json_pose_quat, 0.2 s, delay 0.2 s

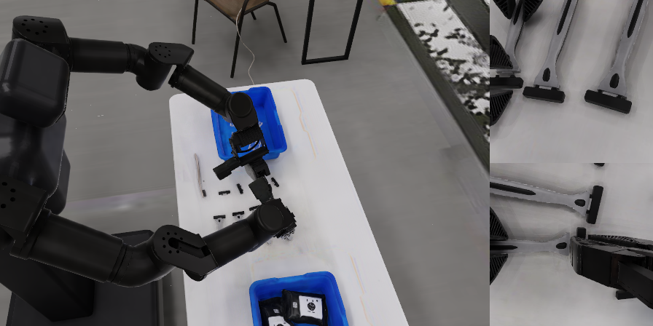R 581 -53 20, 19 36 -92, 91 29 30, 14. L 554 39 19, 23 -42 -88, -25 85 -47, 20. Camera 377 -625 1163, 9 59 -81, 99 -16 0
{"right": {"position": [0.581, -0.053, 0.020], "rotation": [0.026, -0.559, -0.803, -0.204], "gripper": 0.014}, "left": {"position": [0.554, 0.039, 0.019], "rotation": [0.082, -0.152, 0.957, -0.232], "gripper": 0.020}}

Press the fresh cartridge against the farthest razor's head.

{"right": {"gripper": 0.000}, "left": {"position": [0.557, 0.031, 0.019], "rotation": [0.084, -0.134, 0.961, -0.229], "gripper": 0.021}}
